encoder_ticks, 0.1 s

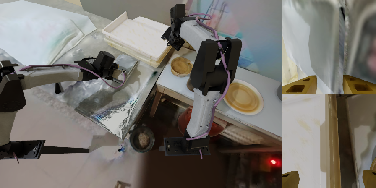R joints 5 125 109 -37 10 41, 565 -376 148, 61 -12 -79, -54 -79 -30, 70. L joints -49 140 108 -16 -18 70, 440 -34 48, 65 -28 -70, -66 26 -71, 28. Camera -21 -177 615, 46 -1 -89, -2 -100 0
2107,3470,3288,1626,2161,2520,70,1487,3640,3272,1871,1845,2839,28

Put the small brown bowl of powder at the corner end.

2092,3443,3300,1571,2146,2466,70,1481,3591,3195,1849,1854,2832,29
